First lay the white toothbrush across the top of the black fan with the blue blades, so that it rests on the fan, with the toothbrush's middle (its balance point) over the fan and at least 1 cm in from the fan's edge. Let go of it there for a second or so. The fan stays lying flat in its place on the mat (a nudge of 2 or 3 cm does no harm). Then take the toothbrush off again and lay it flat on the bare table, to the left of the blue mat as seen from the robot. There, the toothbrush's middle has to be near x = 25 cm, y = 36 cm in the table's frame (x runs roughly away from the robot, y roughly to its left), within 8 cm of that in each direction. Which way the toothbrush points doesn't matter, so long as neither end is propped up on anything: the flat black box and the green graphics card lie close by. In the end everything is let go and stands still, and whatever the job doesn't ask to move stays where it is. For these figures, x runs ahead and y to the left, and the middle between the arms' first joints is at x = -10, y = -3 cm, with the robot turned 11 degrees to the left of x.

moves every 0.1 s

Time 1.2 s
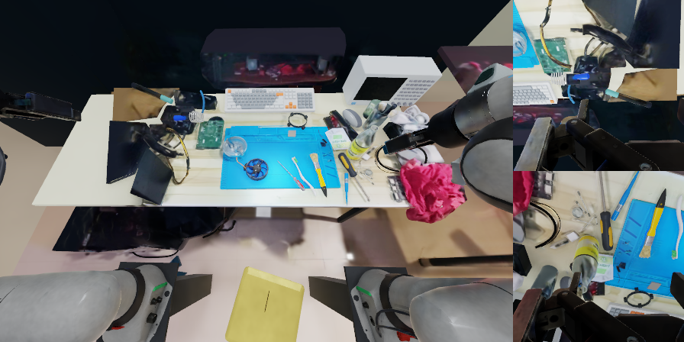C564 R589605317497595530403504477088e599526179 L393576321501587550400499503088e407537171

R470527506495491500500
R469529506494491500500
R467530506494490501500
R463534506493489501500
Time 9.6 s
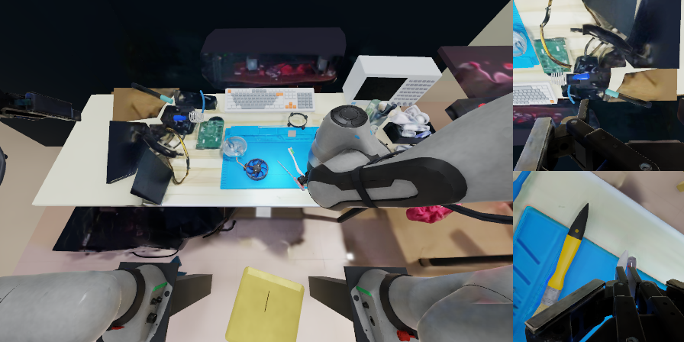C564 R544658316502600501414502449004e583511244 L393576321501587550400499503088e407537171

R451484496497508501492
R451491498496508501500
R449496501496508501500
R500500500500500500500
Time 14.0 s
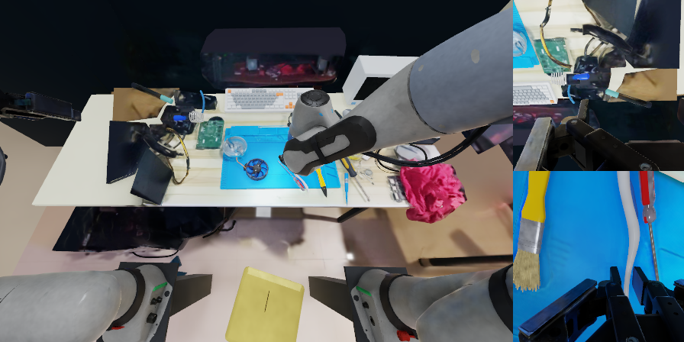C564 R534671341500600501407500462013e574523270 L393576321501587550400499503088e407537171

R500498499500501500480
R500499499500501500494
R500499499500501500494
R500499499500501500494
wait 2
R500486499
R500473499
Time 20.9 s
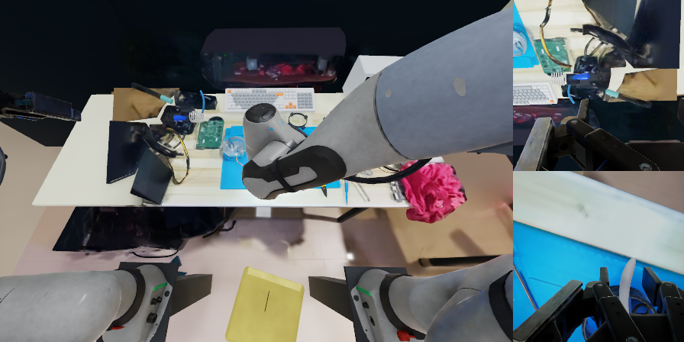C564 R502665319502600494405500469040e565522263 L393576321501587550400499503088e407537171

R499493494
R499494495
R499494495
R500495495
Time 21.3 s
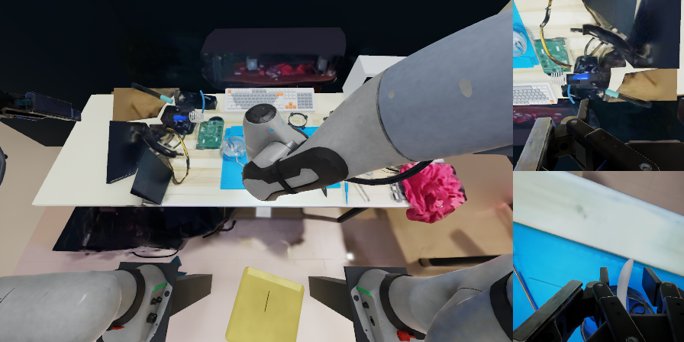C564 R502665318502600495405500469040e565521262 L393576321501587550400499503088e407537171

R501496497
R501497499
hold
R501501502
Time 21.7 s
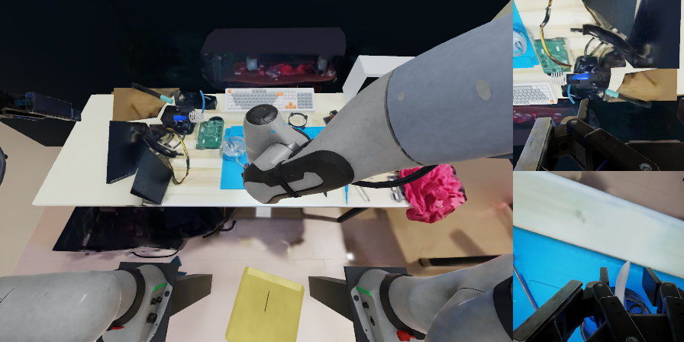C564 R502663317501600496405500469040e566520261 L393576321501587550400499503088e407537171

R501502502
R501502502
R500502502
R499502501
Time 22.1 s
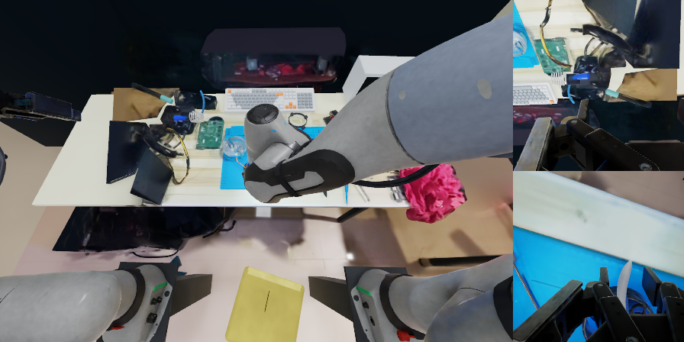C564 R503663317501600496405500470040e566520261 L393576321501587550400499503088e407537171

R499502501
R499502501
R499502501
R499502501
R499503501500499499460
R499504502500499499460
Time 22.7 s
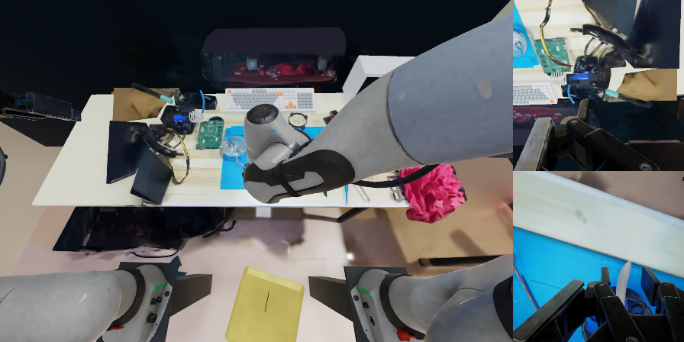C564 R502663317501600496405500470029e566520261 L393576321501587550400499503088e407537171

R500504502500499499463
R500504502500499499479
R500504502500499499491
R500504502500499499491
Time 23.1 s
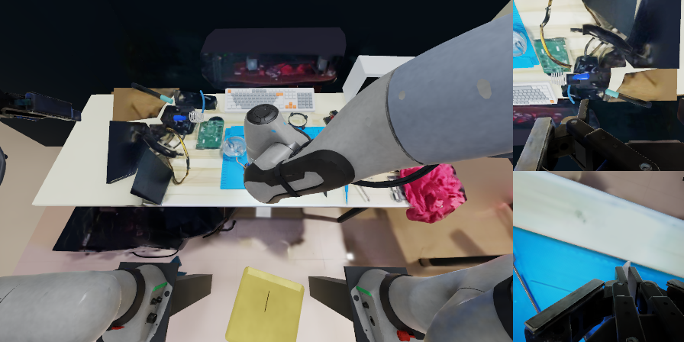C564 R502663317501600496405500470009e566520261 L393576321501587550400499503088e407537171

R500504502500499499491
R499504502
R499504502
R499504501
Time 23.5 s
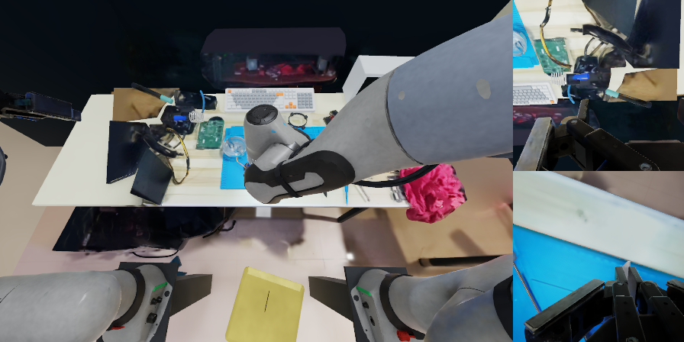C564 R503663317502600496405500469009e566520261 L393576321501587550400499503088e407537171

R499503501
R499503501
R499503501
R499502501
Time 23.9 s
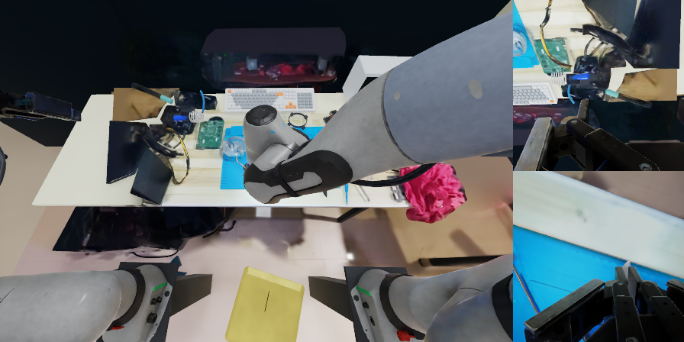C564 R502664317502600496405500469009e566520262 L393576321501587550400499503088e407537171

hold
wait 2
R499486500
R497472500
R483466499500499500491
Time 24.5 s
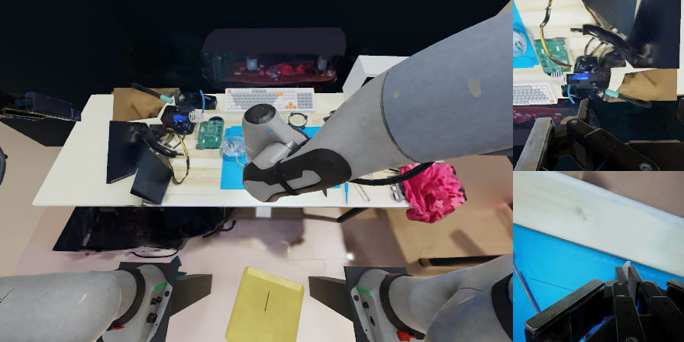C564 R502663318502600495405501469009e566521262 L393576321501587550400499503088e407537171

R469463497501498501491
R466465494501497501491
R460472491501497501491
R458480491501497501491
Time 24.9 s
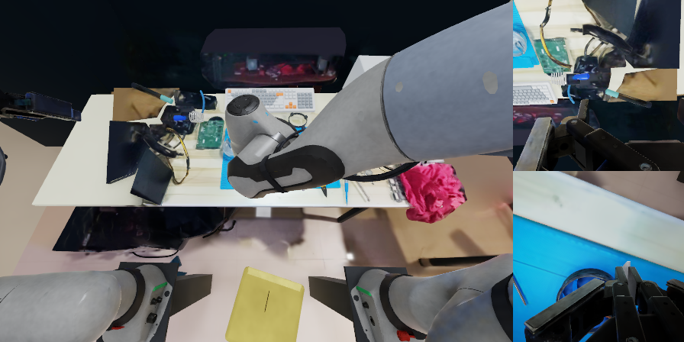C564 R492657318502600496406500466009e564521261 L393576321501587550400499503088e407537171

R454486493502497501491
R462492495501497500491
R460494496501497500491
R457494497501497500491
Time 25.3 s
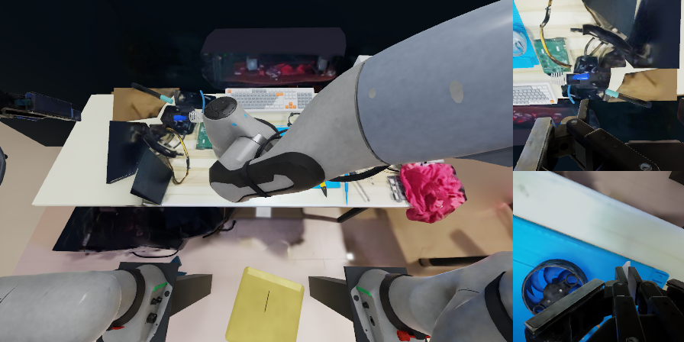C564 R480656316501600498407500464009e560523262 L393576321501587550400499503088e407537171

R452493498501497500491
R459492497501497500491
R457494497501497501491
R456497497501497501491
